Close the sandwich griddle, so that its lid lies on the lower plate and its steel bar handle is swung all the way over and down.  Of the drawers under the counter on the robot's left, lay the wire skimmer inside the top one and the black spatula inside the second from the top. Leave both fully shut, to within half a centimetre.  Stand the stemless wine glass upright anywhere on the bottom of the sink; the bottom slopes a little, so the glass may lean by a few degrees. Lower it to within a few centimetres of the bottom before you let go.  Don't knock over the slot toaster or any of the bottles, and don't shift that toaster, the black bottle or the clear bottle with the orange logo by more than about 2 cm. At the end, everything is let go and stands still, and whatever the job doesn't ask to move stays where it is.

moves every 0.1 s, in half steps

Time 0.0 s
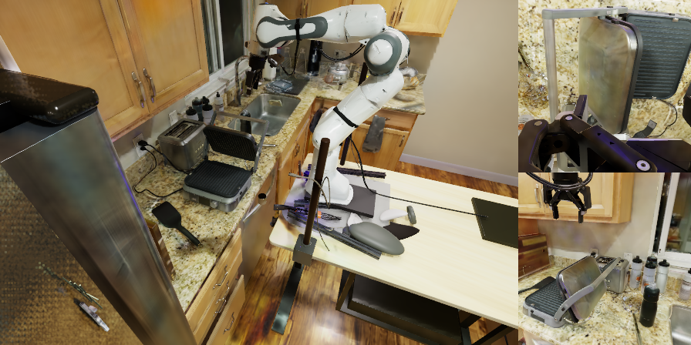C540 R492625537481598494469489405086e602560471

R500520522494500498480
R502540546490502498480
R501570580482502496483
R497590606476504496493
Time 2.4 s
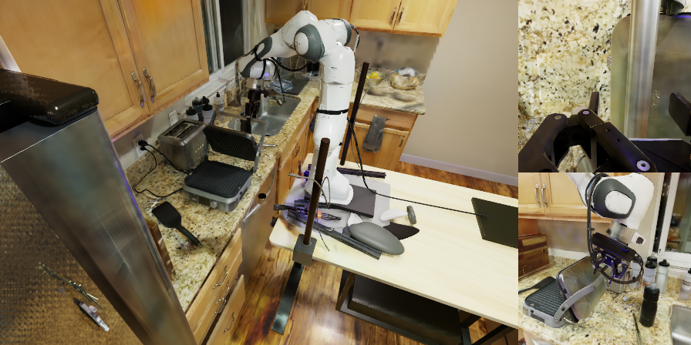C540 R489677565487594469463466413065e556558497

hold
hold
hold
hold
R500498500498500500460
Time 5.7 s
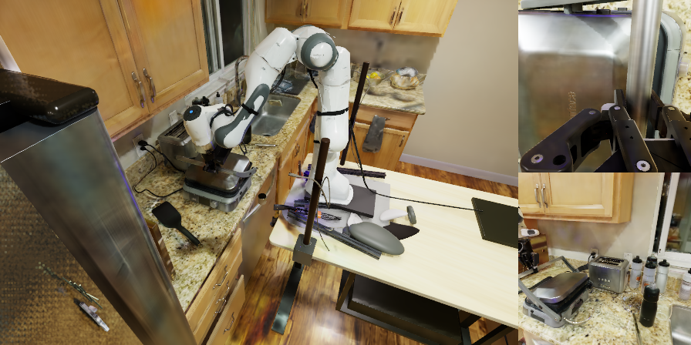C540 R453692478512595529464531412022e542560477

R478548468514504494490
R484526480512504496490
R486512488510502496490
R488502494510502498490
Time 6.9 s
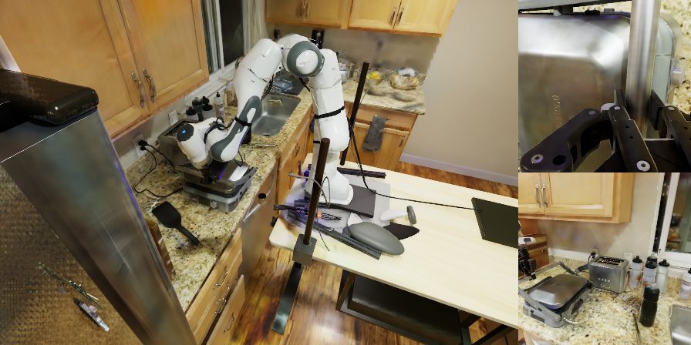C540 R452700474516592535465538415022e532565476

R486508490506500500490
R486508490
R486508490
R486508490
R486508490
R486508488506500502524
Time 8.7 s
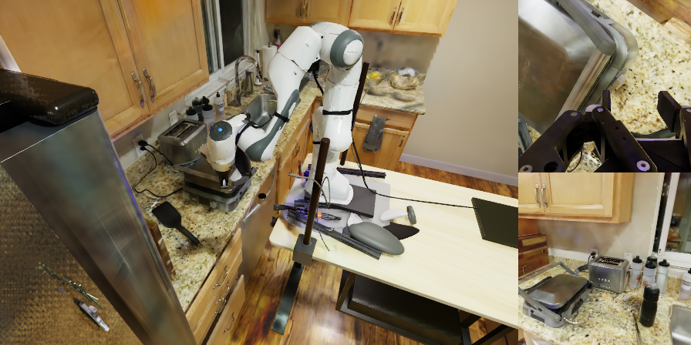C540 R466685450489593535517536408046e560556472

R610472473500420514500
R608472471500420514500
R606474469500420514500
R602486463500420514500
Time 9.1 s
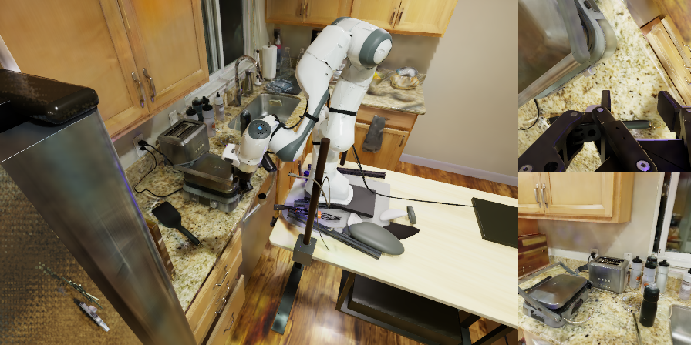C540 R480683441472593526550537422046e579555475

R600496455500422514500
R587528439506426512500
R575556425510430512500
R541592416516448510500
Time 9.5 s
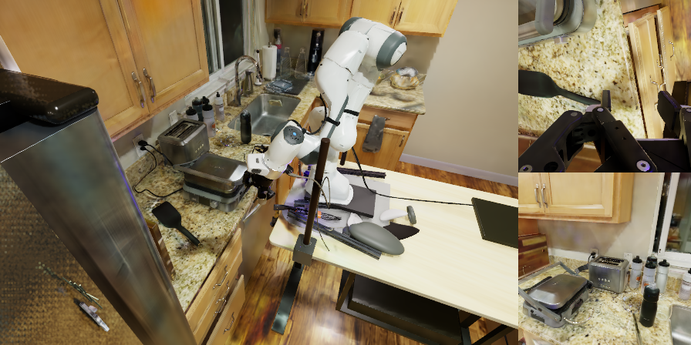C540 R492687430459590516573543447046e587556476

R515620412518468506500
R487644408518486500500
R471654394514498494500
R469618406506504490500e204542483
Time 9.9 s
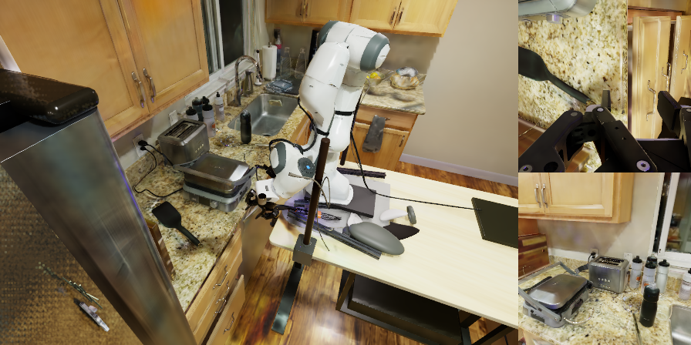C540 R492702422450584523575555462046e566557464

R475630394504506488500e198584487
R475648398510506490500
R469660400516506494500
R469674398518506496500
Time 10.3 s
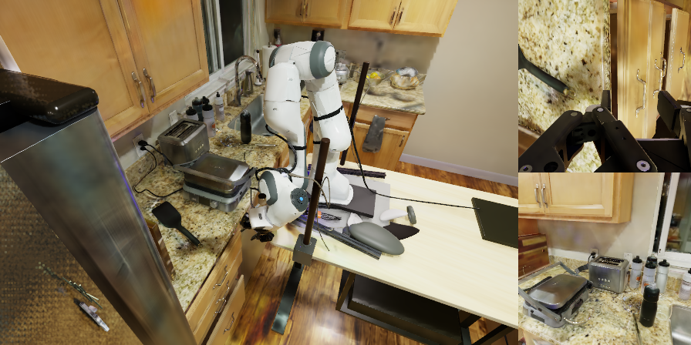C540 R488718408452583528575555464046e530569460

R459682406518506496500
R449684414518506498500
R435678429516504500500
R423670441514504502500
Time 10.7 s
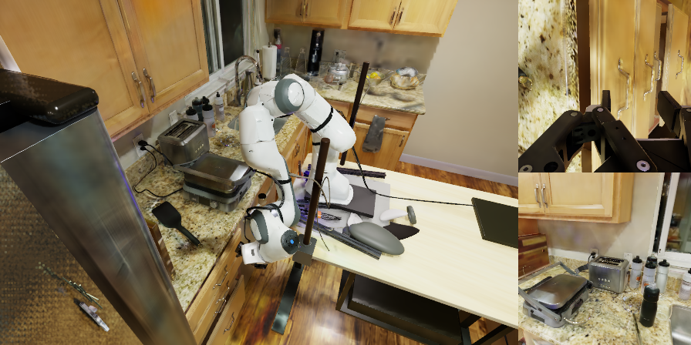C540 R482742396454581535575557467046e510594447

R418650457510502502500
R418632469508500502500e470632446
R424604477e482604460
R432584481
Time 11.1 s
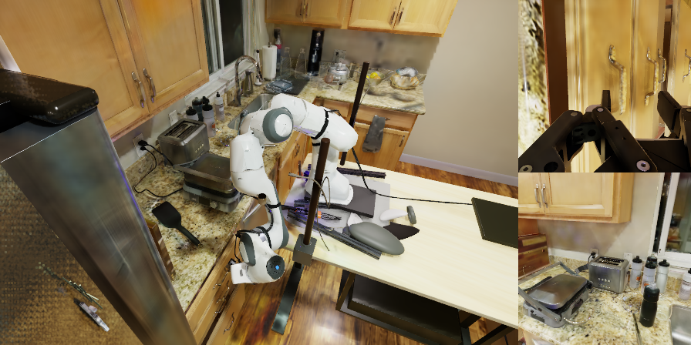C540 R473761394455580540574559467046e505613440

R452552480
R468528480
R480512482
R486502486
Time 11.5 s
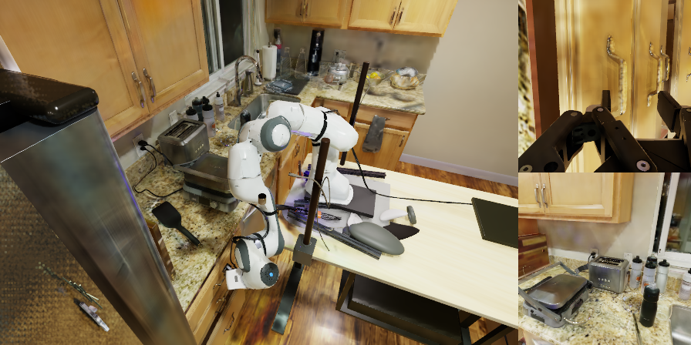C540 R469766393455580540574559467046e504619438

R488498488
R488498490
R490500494
R492500496
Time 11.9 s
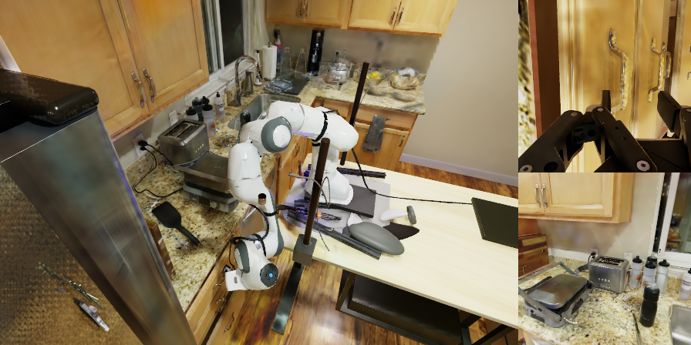C540 R468766391454579539574559469046e504619438

hold
hold
hold
hold
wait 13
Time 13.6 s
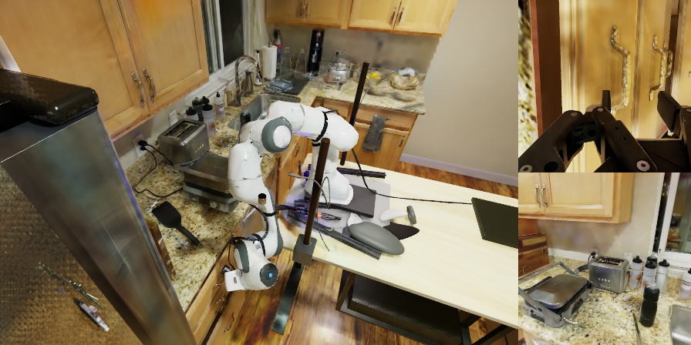C540 R467766391453579539575559469046e504619437

R492518512500502500482
R480538522500500500482
R474548526498500500486
R474556524
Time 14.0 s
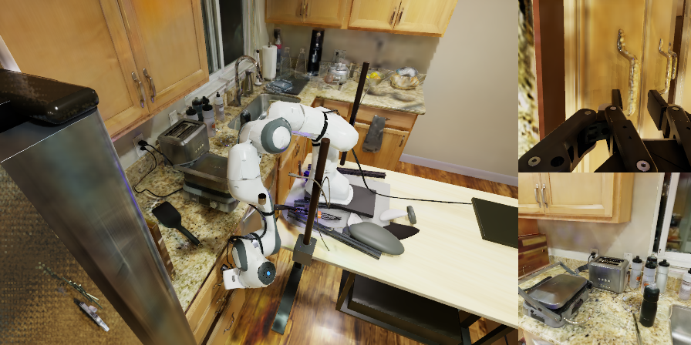C540 R465769394452579539575560470028e504620438

R480556516
R482554510
R484552506
R484552506
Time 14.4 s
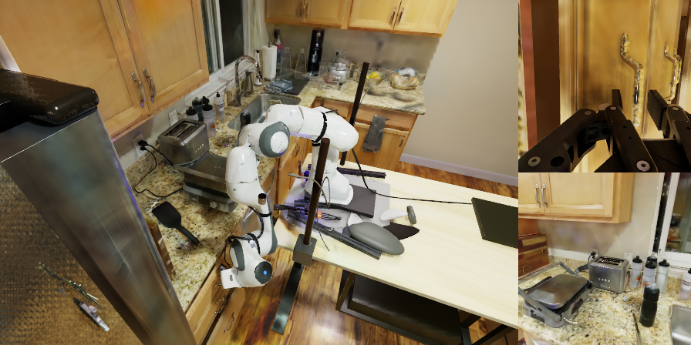C540 R462773397452579538575560471028e503623438

R488544504
R492536500
R492528500
R492522500
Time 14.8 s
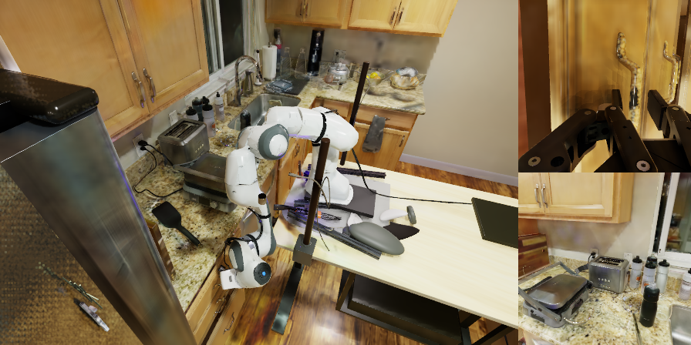C540 R461776397452579538575559471028e503626438

R492520500
R494520500
R494518500
R494514502
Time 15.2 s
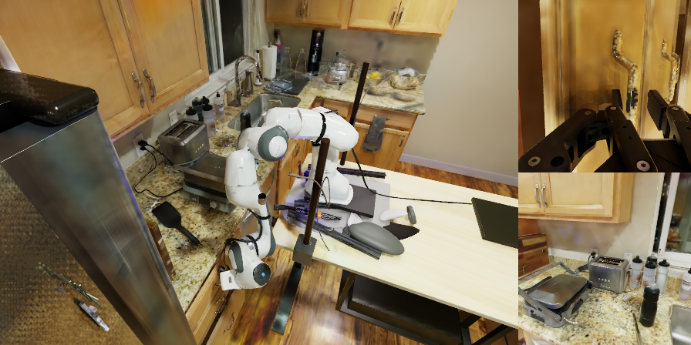C540 R461777397453580538575559470028e502627438

R494508502
R496504502
hold
hold
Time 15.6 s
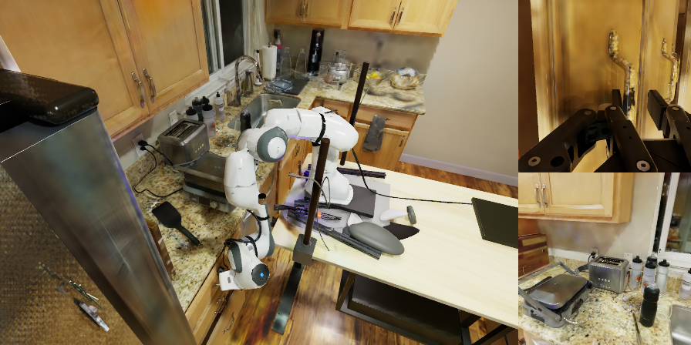C540 R460778397453580538575559469028e502628439

hold
R502498500502502500473
R502496500502502500473
R504498500502500500476
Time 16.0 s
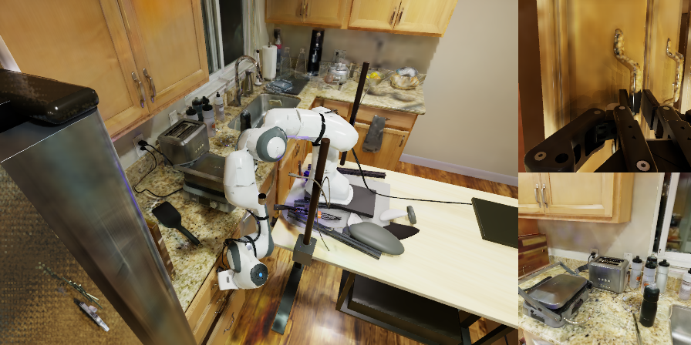C540 R459778398453579539574559468014e502628439

R512502496500500498486
R540502484498498498488
R564502475496496500488
R604502457494494500488
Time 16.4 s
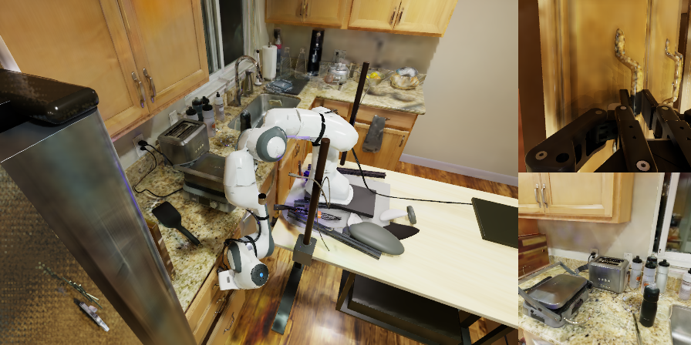C540 R461778397453579538574559468013e502628438

R641502441492494502490
R673502428490492502490
R691502420488490502490
R695502418486488502490
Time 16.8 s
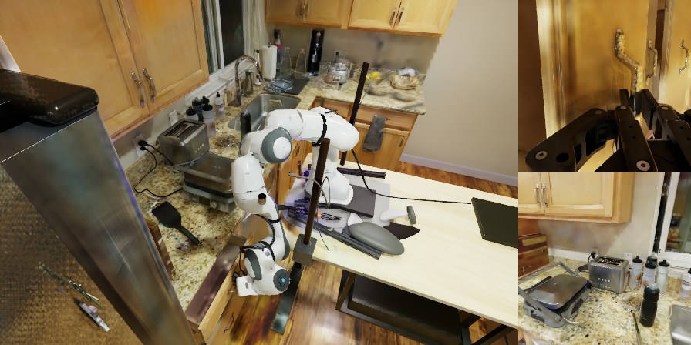C540 R479778389450579535573560468013e506628433

R689502422486488502490
R665502431486488502490e561486431
R643502441488490502490e559490437
R612502453490492502490
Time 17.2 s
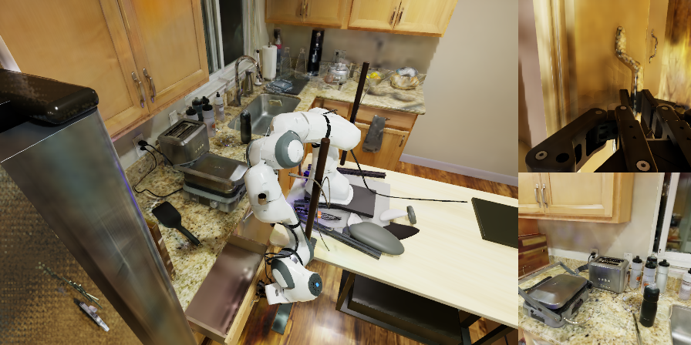C540 R502778379447580528574560469013e513627424

R592500463492494500490
R560500477494496500490
R534500488
R518500496
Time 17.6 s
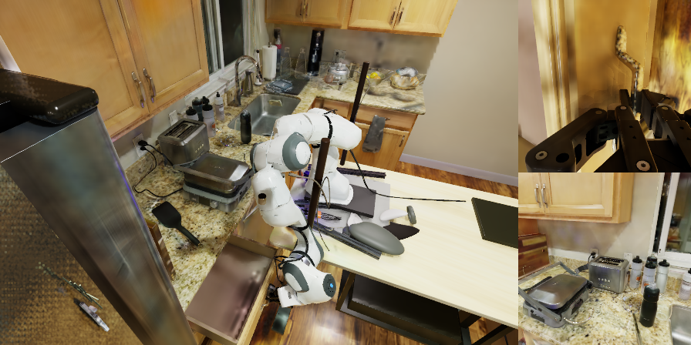C540 R510778375447581525574559469013e516627421

R510500498
R510500498
R510500498
R510500498
R510500498
R510500498500500500517
R510500498500500500517
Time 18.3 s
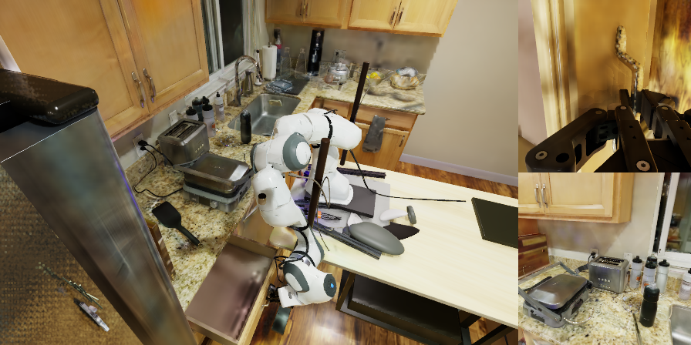C540 R511778375447581524574559468018e517627421

R520478494498500494517
R526456492498500490507
R516418498494500480500
R512384502488498468500
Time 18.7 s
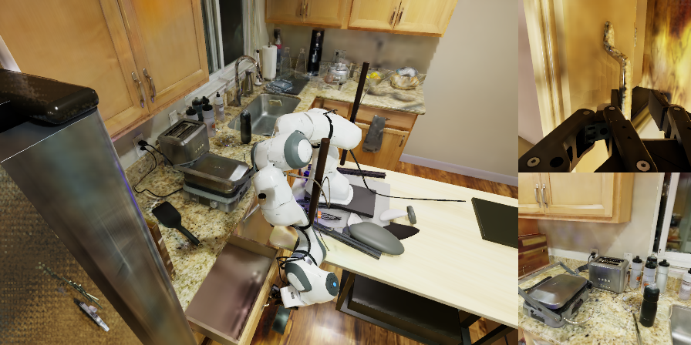C540 R515775372451584522577554466030e516623422

R504366510486498462500
R490358524488496460500
R482392536494496472500
R486430538500494484500
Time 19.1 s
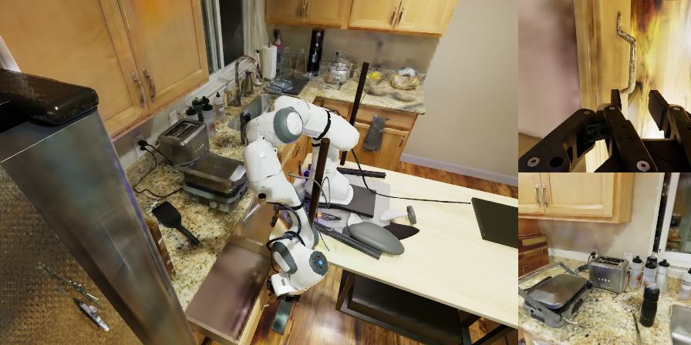C540 R514759370466593515584537461029e510610433

R496462534504494494500e500454528
R506480526506494496500
R506486518506496498500
R498484516506496500500
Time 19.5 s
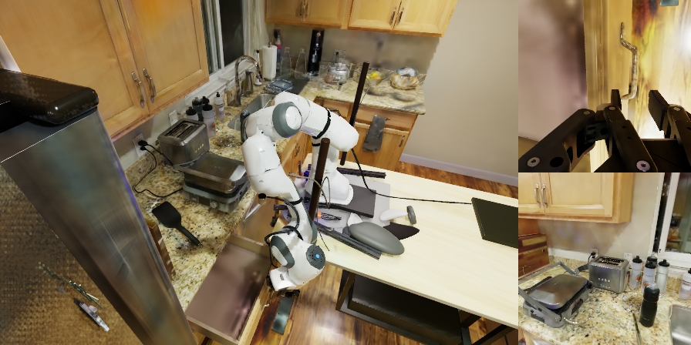C540 R515758373469594515586535462029e510607436

R492484512
R490484508
R492490506
R494494506
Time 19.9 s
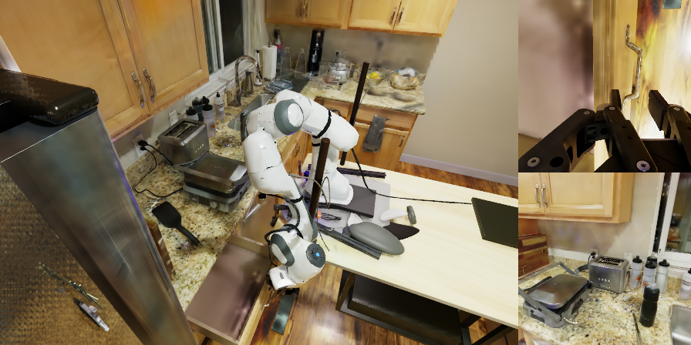C540 R515756373468593516586535464029e511605436

R498500506
R498504504
R498506502
R498506502
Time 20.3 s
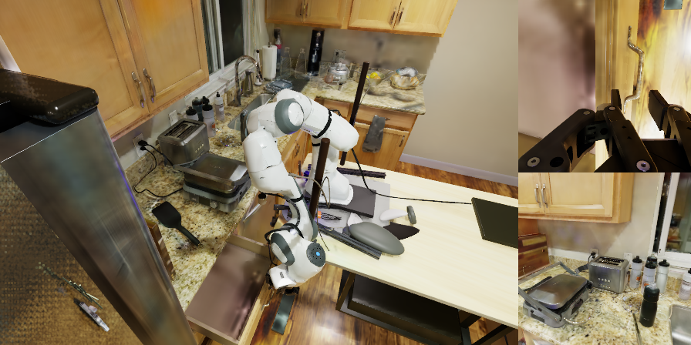C540 R514755374468593516586536464029e511604436

R498504500
R500504500
R500504498
R500504498
R502504498
R502504498
R502504498
R502504498
R502504498
R500504496
R500502496
R498502496
R498500496
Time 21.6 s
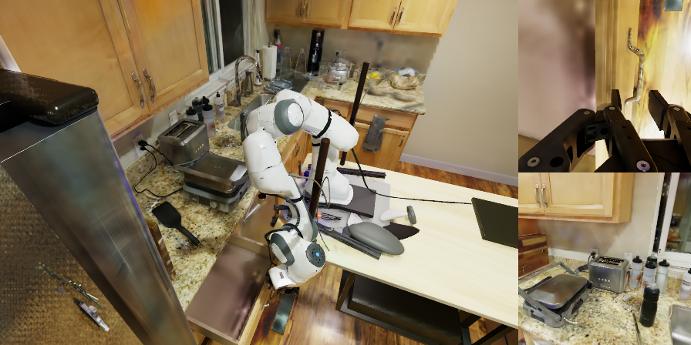C540 R514756374468593516586536464029e511605436

hold
hold
hold
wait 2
R498470502498500496540
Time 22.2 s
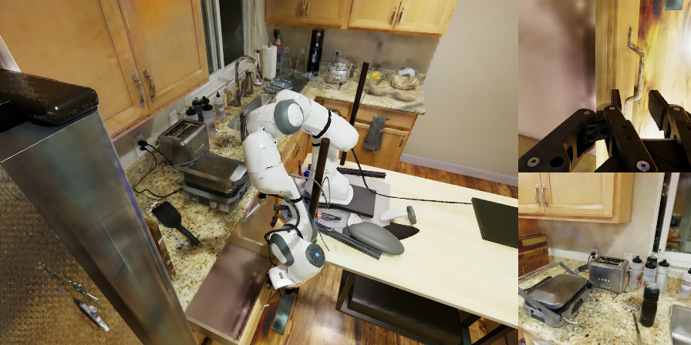C540 R514756374468593516586536464031e510604437

R492438502496500492540
R474394512496498486540
R452358524496496482540
R416344547498490480535
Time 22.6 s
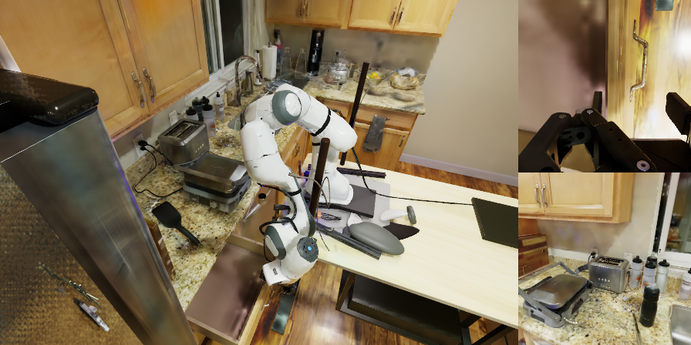C540 R510745373475595515588530462065e509598444

R387344567502488480526
R371356581506484480516
R367366583508484480507e539406600
R367376581510482480500e541422582
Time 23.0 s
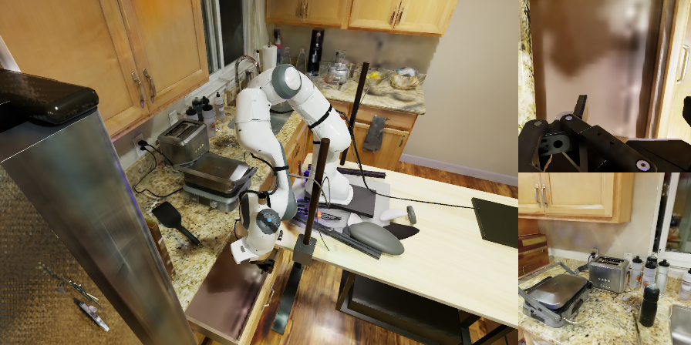C540 R490725382485597517592520467086e511585460

R367378575512482482500
R363376569512482484500
R363376565512482482500
R363378571512482482500
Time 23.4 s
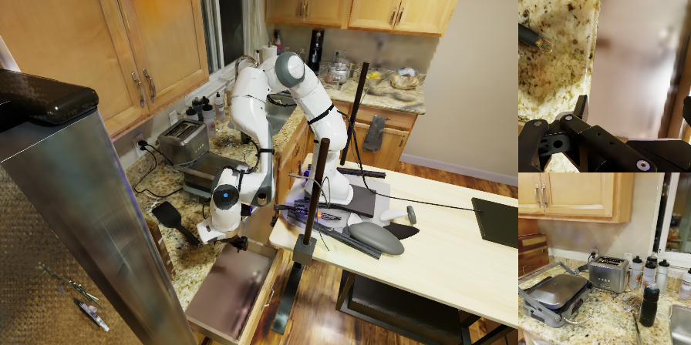C540 R468708392492597522596513475086e514579469

R365382577512484480500
R381388599512484480500
R395394617510486478500e522476534
R429410645506488480500e542458544
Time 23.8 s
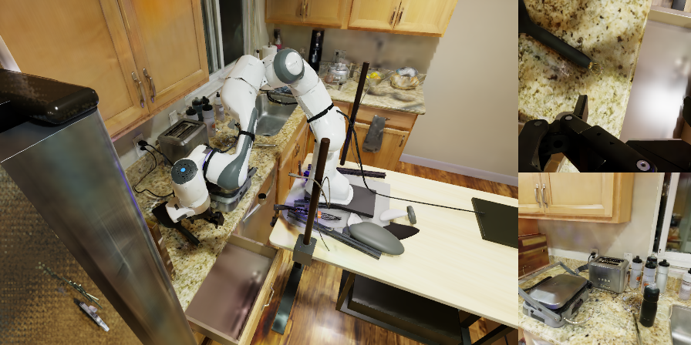C540 R450693406501596527598505481086e515578476

R456420668504488484500
R492440686504490488500
R526456698504492492500
R556472701504494494500
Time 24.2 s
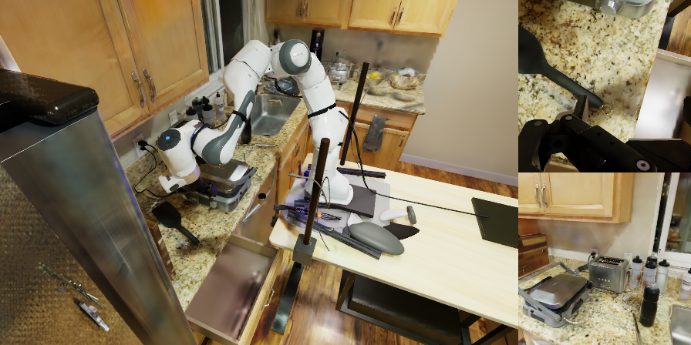C540 R445685431508596527599496484086e523571484

R570484701504494498500
R578490705504496500500
R580492709506496500500
R580492713508496502500
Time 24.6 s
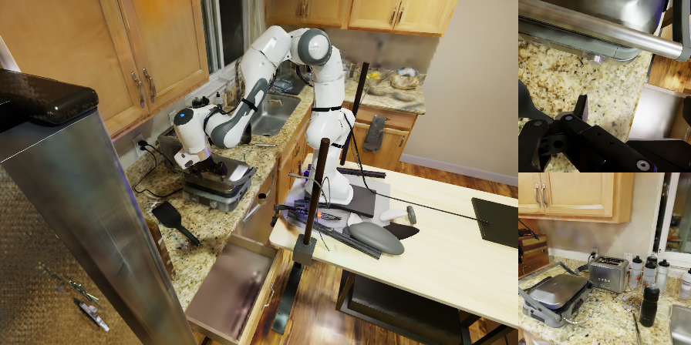C540 R454684457513597522598490486086e540561485

R578492715510496502500
R578490717512496504500e621472387
R574488717512498504500e597482411
R572488711510498504500
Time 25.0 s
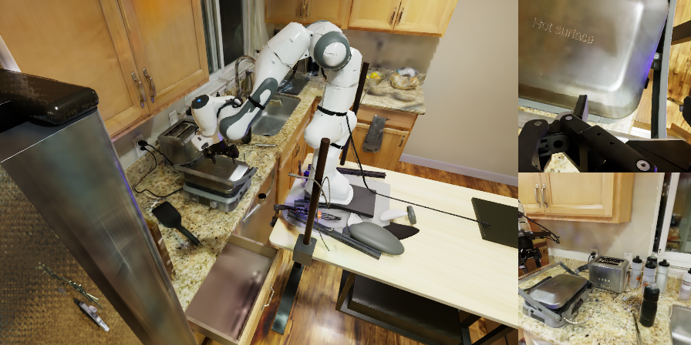C540 R464684488515596524598488486086e554556474

R570488699506498502500
R570490693502496500500
R568492693
R568494693500498500500
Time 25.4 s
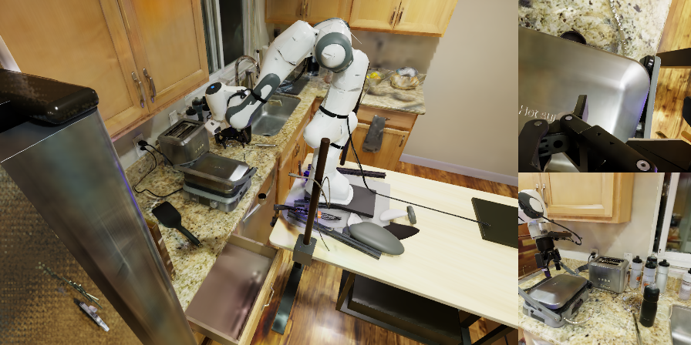C540 R473683516517596524598486487086e558555473

R568496695500498498500
R568496695
R566500695502496498500
R562504693500496496500
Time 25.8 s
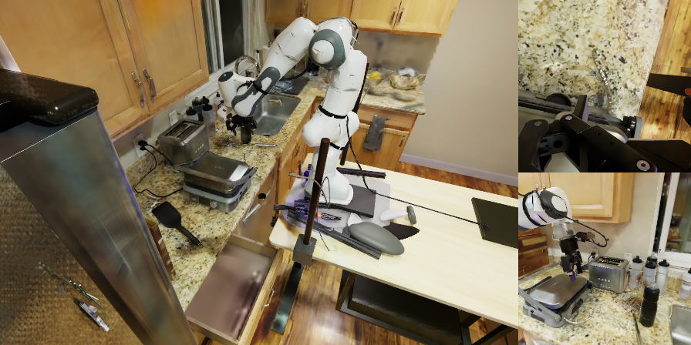C540 R483682544519595524598484486086e558555479

R556506693498496496500
R546504694496496498500
R540504696494496500500
R528502700494494504500
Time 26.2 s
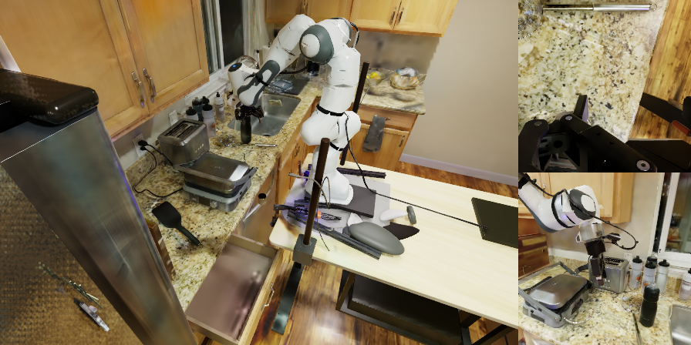C540 R492682571521595522597482487086e557557491

R520500704492492506500
R504496708490492512500
R492494710488490516500
R474488708484490524500e477560636
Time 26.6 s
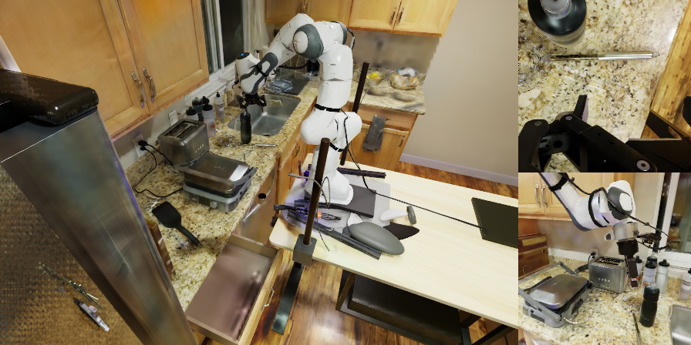C540 R495679599515597519599487491086e555561507

R458484704480490530500e477572640
R442486699478488534500
R426488697478486536500
R414532679478488534500
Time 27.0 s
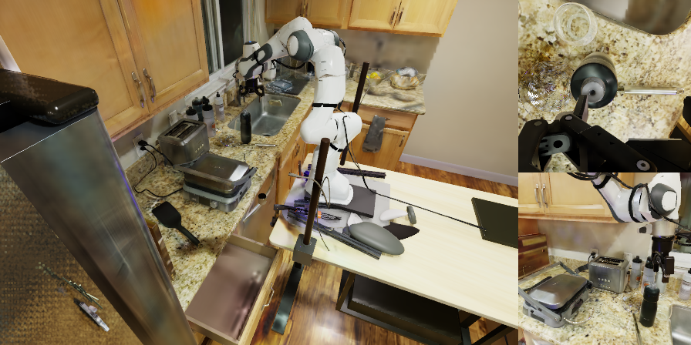C540 R488676626498599510600502497086e552572525

R410574667480490534500
R417624621484492526500
R425656581488494520500
R440654547492496512500
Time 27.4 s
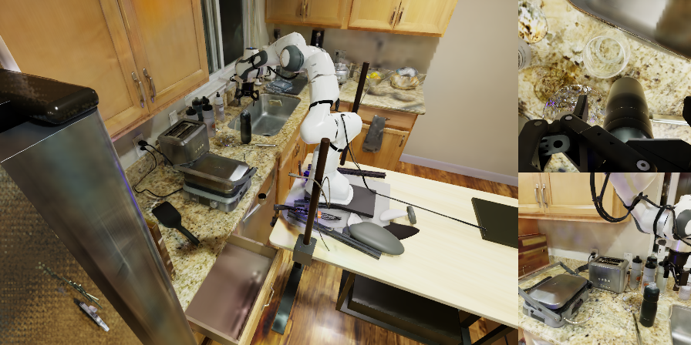C540 R478693640488599502599512500086e548590543

R446636530498498510500
R454604524502500506500
R464580524504500504500
R480544526506500502500e496546522
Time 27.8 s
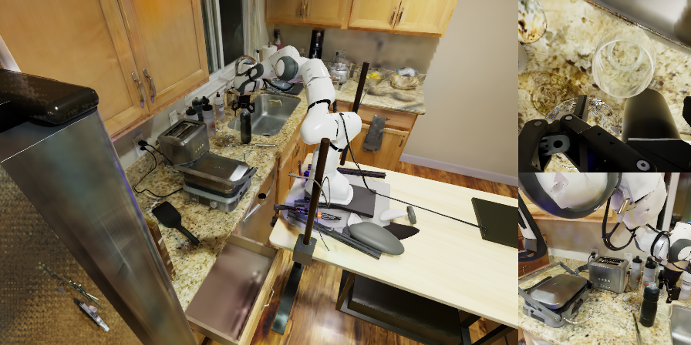C540 R472710640485599498599515500086e544601548

R492518528506500502500e504530516
R498500528506502502500
R500492526506504504500
R504492524504504504500
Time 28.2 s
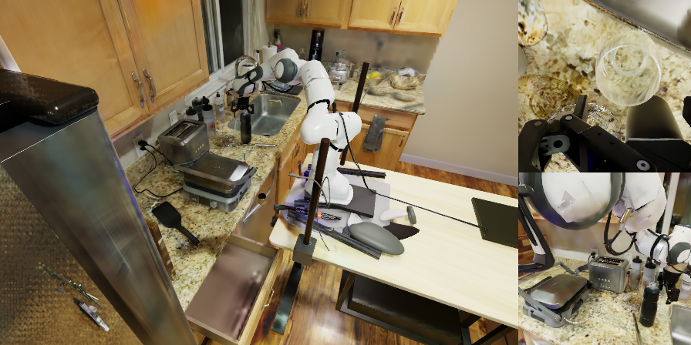C540 R470713641486599500599514502086e544604550

R504494522504504502500
R504498518
R502500512
R498502504
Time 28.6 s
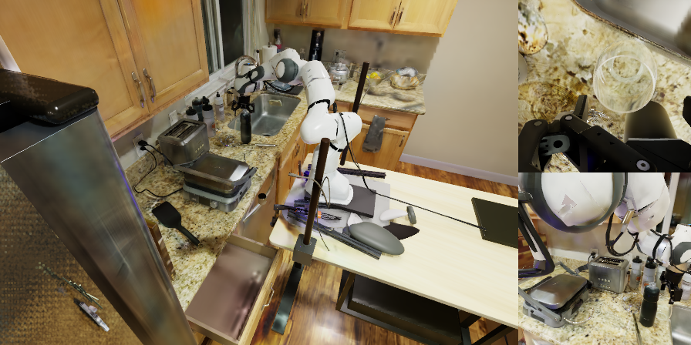C540 R471712643485599501599515500086e545605550

R496502500
hold
hold
hold
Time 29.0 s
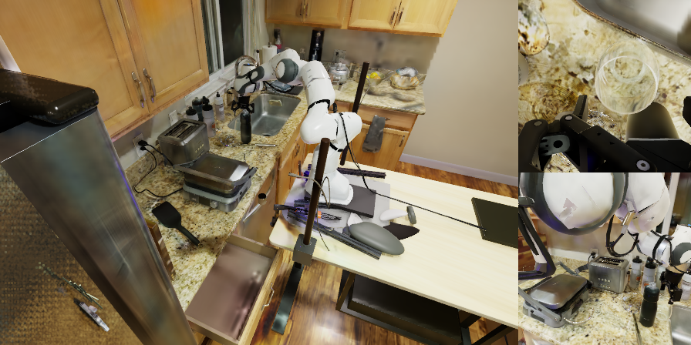C540 R471712643484599501599516500086e545606551

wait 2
R498518502
R496536504
R492546506
R490550508
R490546508
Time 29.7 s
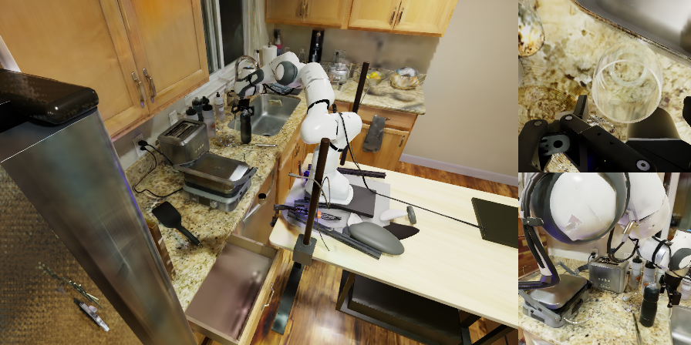C540 R470718643484599501599516500086e544609552

R490540510
R492534510
R492532512
R494522510
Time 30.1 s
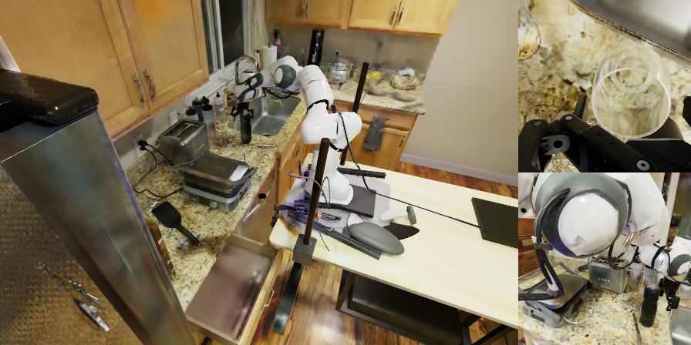C540 R469723644484599500599516500086e543613553

R496514510e498518504
R498506508e500512504
R498502506
hold
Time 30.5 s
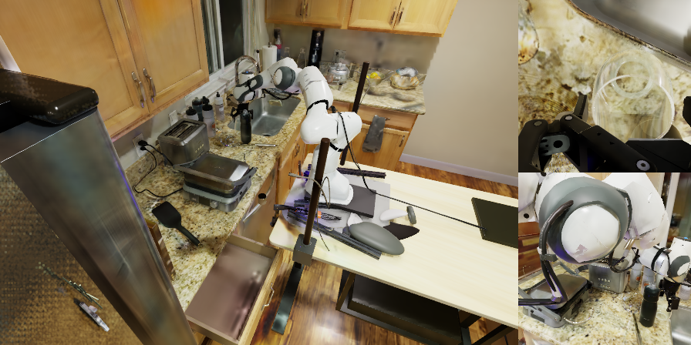C540 R469724645485599502599515500086e543615553

hold
hold
hold
hold
